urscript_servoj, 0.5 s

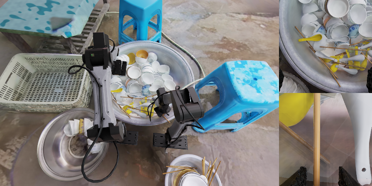R joints 16 99 32 -24 2 -19, 198 -107 189, -2 -5 -100, 55 -83 3, 37. L joints 12 77 100 -84 7 10, 277 194 568, 48 -1 -88, 0 -100 2, 94. Camera -115 41 1101, 45 2 -89, 8 -100 2
servoj([0.2736, 1.7322, 0.5501, -0.4165, 0.0350, -0.3296]) # right
rq_move(153) # right
servoj([0.2146, 1.3426, 1.7407, -1.4716, 0.1185, 0.1675]) # left
rq_move(0) # left

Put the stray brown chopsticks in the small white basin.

servoj([0.2699, 1.7589, 0.5371, -0.3539, -0.0086, -0.3290]) # right
rq_move(152) # right
